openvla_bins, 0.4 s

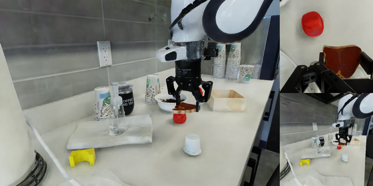R 160 45 535, 13 89 43, 78 18 -60, 65. Camera 314, -4 -95 -31

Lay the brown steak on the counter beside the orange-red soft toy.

122 166 138 127 119 125 73
